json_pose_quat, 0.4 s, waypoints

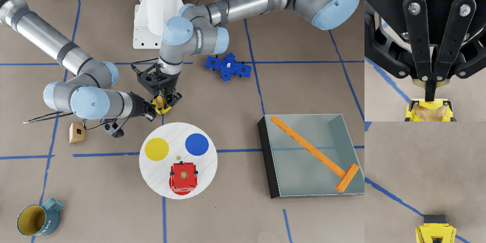R 454 -43 79, -38 43 -82, -74 -67 0, 0. L 420 -10 58, 16 -18 -97, -75 -67 0, 53. Camera 846 8 819, -41 7 -91, 5 100 5
{"right": {"position": [0.454, -0.043, 0.079], "rotation": [0.124, -0.871, 0.388, 0.275], "gripper": 0.000}, "left": {"position": [0.420, -0.010, 0.058], "rotation": [0.048, 0.906, -0.405, 0.109], "gripper": 0.053}}

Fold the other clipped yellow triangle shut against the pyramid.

{"right": {"position": [0.451, -0.044, 0.079], "rotation": [0.123, -0.871, 0.389, 0.275]}, "left": {"position": [0.421, -0.012, 0.059], "rotation": [0.049, 0.906, -0.405, 0.110], "gripper": 0.013}}
